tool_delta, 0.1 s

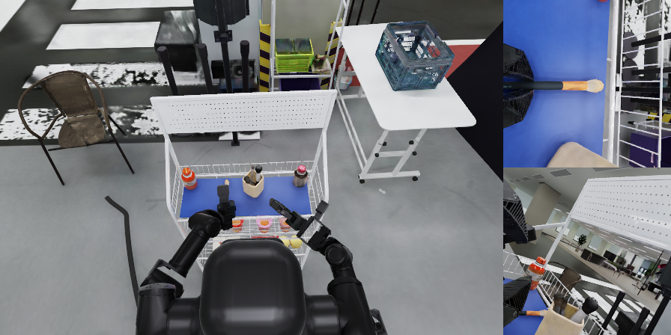R 57 1054 567, -72 0 70, 32 88 34, 53. L -144 1262 669, -6 73 68, 100 0 8, 10. Camera 1277, -2 82 57, 100 2 0

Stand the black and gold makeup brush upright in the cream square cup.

R499500502500500500501 L502501499500500500490
